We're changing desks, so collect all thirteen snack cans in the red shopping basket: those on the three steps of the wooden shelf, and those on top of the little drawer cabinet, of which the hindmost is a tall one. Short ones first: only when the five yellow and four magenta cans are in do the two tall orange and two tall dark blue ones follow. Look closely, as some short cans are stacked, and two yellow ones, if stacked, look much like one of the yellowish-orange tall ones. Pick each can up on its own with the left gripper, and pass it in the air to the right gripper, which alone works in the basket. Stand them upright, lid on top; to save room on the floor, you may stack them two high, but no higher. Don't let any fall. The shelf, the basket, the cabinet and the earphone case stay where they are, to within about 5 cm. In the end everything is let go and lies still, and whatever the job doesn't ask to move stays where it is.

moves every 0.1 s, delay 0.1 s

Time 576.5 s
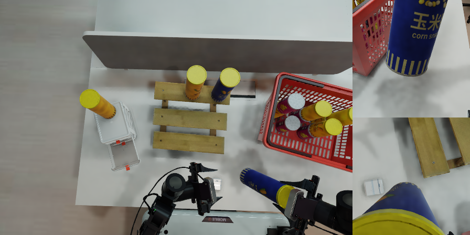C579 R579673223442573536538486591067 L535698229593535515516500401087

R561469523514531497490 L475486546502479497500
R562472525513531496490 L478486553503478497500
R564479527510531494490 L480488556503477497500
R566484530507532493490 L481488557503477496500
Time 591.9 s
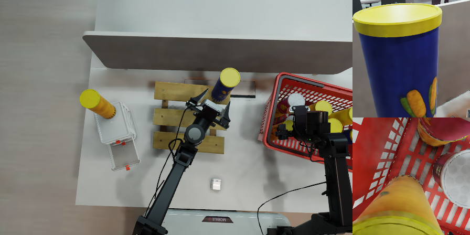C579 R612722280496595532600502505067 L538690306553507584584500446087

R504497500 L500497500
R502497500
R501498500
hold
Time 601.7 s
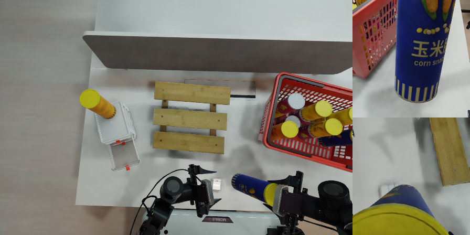C579 R572677223438575524530495595067 L533699227594531516517499402087

R548462525513533503490 L447494524501477499500
R548465532514532502490 L448496528501475498500
R549467536515532501490 L449496530502474498500
R550476540513531499490 L448496532502473498500
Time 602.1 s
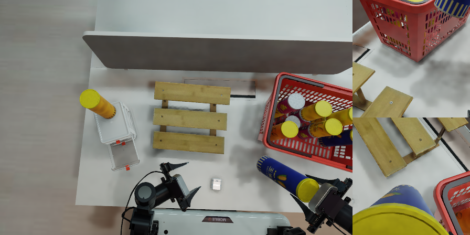C579 R592662232456565561569481570067 L509696239582529550552501415087

R551483542510531498490 L447494533503472499500
R551496544505531497490 L446495534503473499500
R552505545502531497490 L445495534504473498500
R552521544496532499490 L445495534504473498500
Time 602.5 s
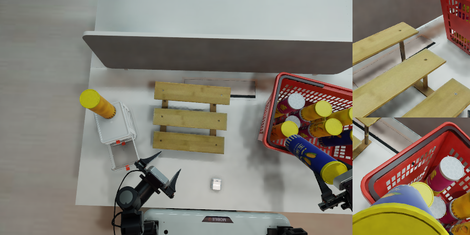C579 R608661245480563575587476543067 L491695250562526574576503435087

R551532543492533501490 L445494533504473498500
R543542537489531504490 L443494533505474498500
R536547532488528506490 L442495532505474498500
R529551526488526508490 L442494531506474498500
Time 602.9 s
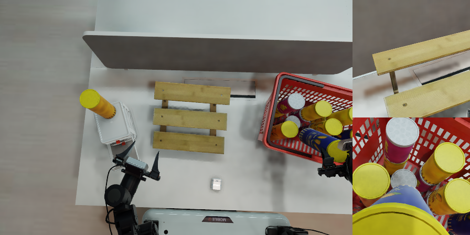C579 R624676258505574567598482512067 L470694263533522592594503465087

R526555523488525509490 L442493531507474498500
R523552520490523508490 L442492531509475499500
R520546518493520506490 L442490530510475499500
R519542517496517505490 L446488527510477500500
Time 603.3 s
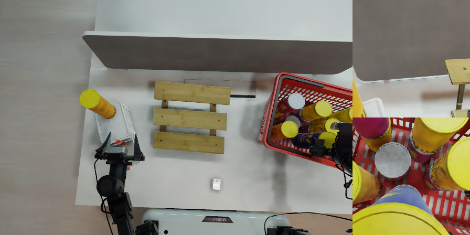C579 R632700266512587548599495484067 L446695276499515599600501501087

R519541516496516504490 L451489524509480500500
R517538513497514503490 L462491521508485500500
R515537511498513502490 L470494520506488500500
R512525508500509500490 L483494515505494500500
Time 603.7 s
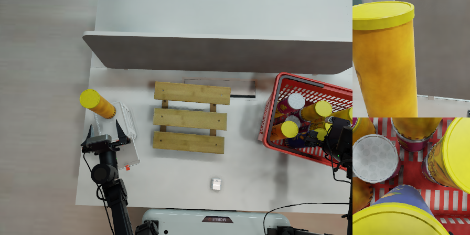C579 R637717270513591540595500469067 L431694285478508597598500522087

R510516506501506498490 L491495511503497501500
R508505504501504497490 L497494506
R507500502501503497490 L498495503
R507498502501502497490 L498495501
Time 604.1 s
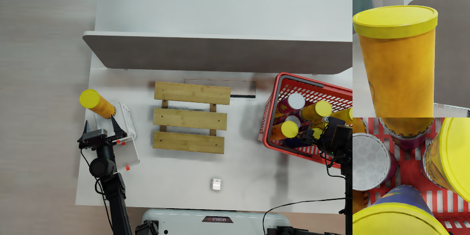C579 R638721271513591539594501465067 L429694288476507597597499524087

R507498502501502497490 L499495501
R506498502501502497490 L499495501
R506498502501502497490 L499496501
R505498501 L499497501
R503498501
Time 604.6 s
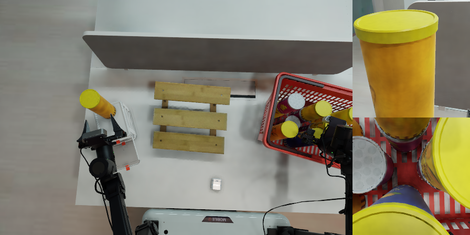C579 R639721271516591539593499464067 L429693288476506597597499525087

R502499501
hold
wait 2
R500502500 L499501504
R500504500 L498501508
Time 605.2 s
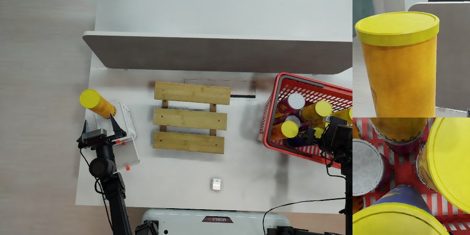C579 R639721271516591539593499464067 L428693288475505597597500525087

R500507500 L494505519
R500510499 L492506529
R500508499 L492509533
R500504499 L493508533
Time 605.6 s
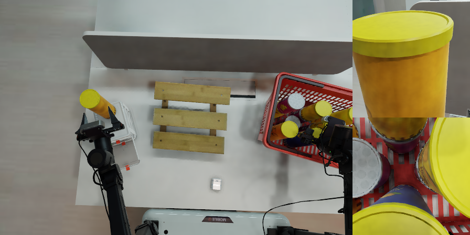C579 R639724271516591539593499464067 L426695296475506597597500525087

L495505524
L497503515
L499500506
L500499502
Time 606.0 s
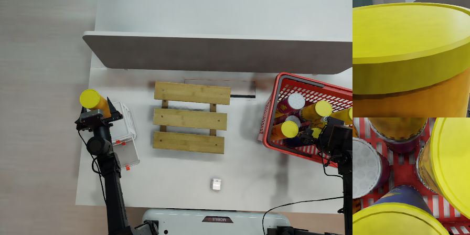C579 R639724271516591539593499464067 L424698305475506597597500525087

hold
hold
hold
hold
R499501499500500500522 L501500500500500500460
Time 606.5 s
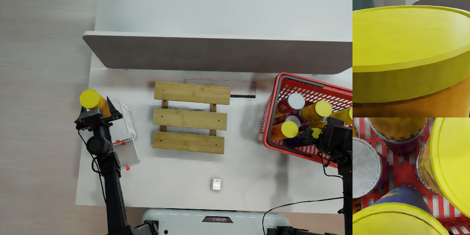C579 R639725271516590539593499464067 L423697305475506597597500525087

R500501499500500500522 L501500500500500500460
R500500500500500500518 L501500500500500500460
L499501500500500500460
L499500500500500500460
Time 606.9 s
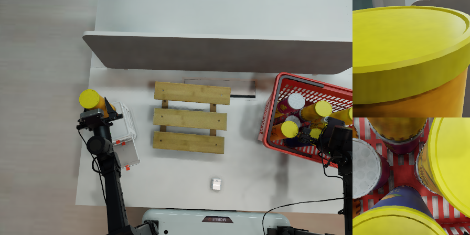C579 R640724271517590540593499464087 L424697305475506597597500525066

L500500500500500500460
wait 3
R499497499 L500496499
R499493498 L501491498
R497482495500498501500 L509487493500503500490
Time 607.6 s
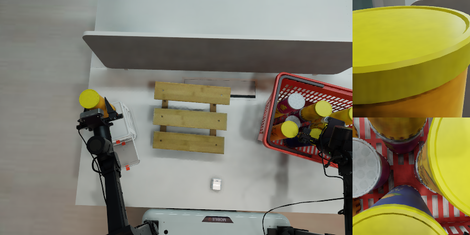C579 R639723271517590540593499464087 L424697305475506597597500525066

R496474491500496500500 L516483488501506500490
R491466485501491500500 L531480480502511500490
R488461480501486500500 L544481474501516500490
R482461476501481501500 L557485467501521500490
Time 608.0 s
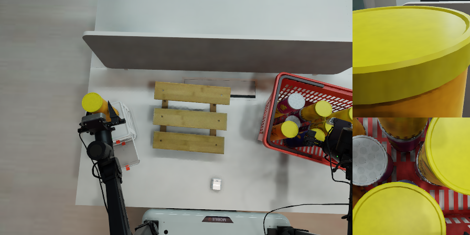C579 R638713268515590542595499469087 L430693300482507598598499518066

R477465474501477501500 L564488462501525501490
R469473472500473501500 L568493460500526501490
R463478472500469501500 L568497459500527501490
R459483473499467501500 L567500458501527501490
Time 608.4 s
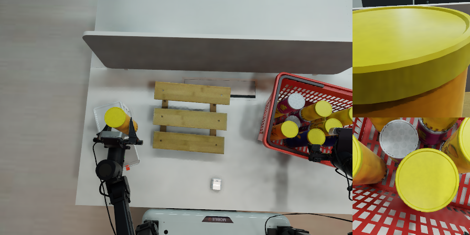C579 R628699257499589546600500502087 L457690283516508598599498484066

R458486473500467501500 L567502457501527501490
R458490472501467501500 L567503456501527501490
R458491472501466502500 L566503455501527502490
R458493473501466502500 L565505455500528502490
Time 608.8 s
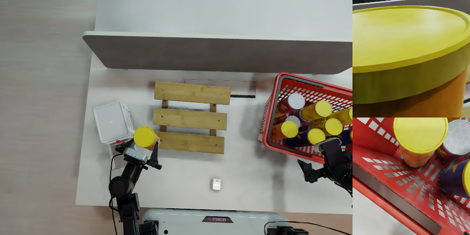C579 R614694249482588544593501536087 L478691269544507589590498456067

R457495473502467503500 L564507454500528502490
R457494473503467504500 L564509453500529502490
R457495473503467505500 L563510453500529503490
R456496473503467505500 L562510453500530503490
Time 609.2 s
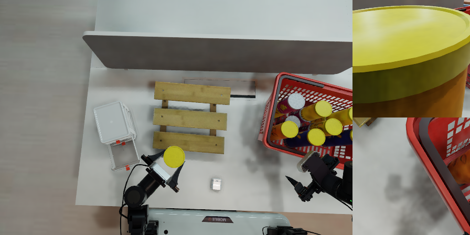C579 R599691239464586535571501570087 L503694251573509568568500427067

R455496473503467506500 L562511453500530504490
R454496474503468507500 L562512454499530505490
R453497474502468508500 L562513456499529506490
R449498477502469509500 L561511464498527507490
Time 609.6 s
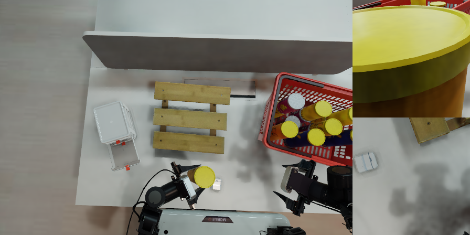C579 R581690229445582519533501594087 L530700231594516530531500405067

R446499480501470509500 L559510473498524508490
R448501485501476508500 L550509483499517507490
R452503489500482507500 L541509488499512505490
R458505493500490505500 L528505494500506502490
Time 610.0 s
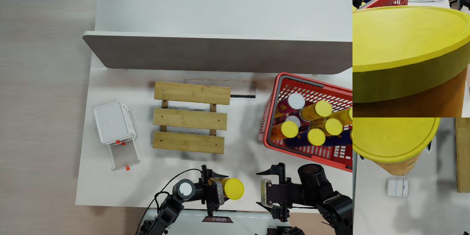C579 R564691224437578502505501600087 L548704224597525507508498400067

R463508495499495504500 L519501497501503500490
R474506498499498503500 L509496499
R483505500 L504493500502501498490
R491503500 L502494499
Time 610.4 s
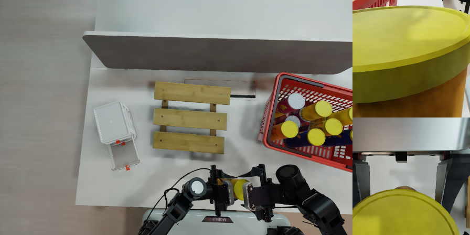C579 R552693222434575498497500600087 L554707223596527504504498400067

R495502500 L501495499
R498501500 L501495499
R498501500 L501495499
R498501499 L501496499
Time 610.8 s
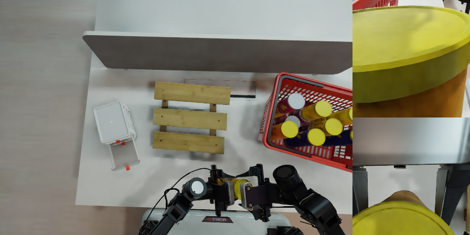C579 R551693222434575498498500600087 L555706223596527504505499400067

R498501499 L501497498
L501498498
L500498498
L500499499
